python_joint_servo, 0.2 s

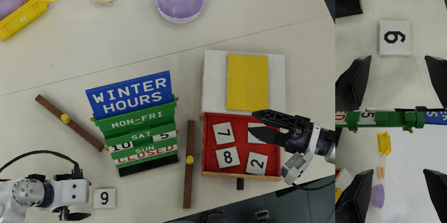R joints -38 -110 61 9 -22 -68 -48, 245 -203 217, 55 83 -13, 21 1 98, 57. L joints -40 81 -51 -6 -27 -1 -67, 213 160 32, -14 -58 -80, -98 22 2, 62. Camera 77 9 939, 30 -8 -95, -24 -97 0
right.servo_j([-0.669, -1.927, 1.063, 0.156, -0.382, -1.181, -0.839])
right.gripper.move(0.057)
left.servo_j([-0.706, 1.407, -0.882, -0.105, -0.466, -0.023, -1.167])
left.gripper.move(0.062)

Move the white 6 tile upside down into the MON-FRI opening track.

right.gripper.move(0.058)
left.servo_j([-0.666, 1.359, -0.856, 0.085, -0.563, -0.229, -1.247])
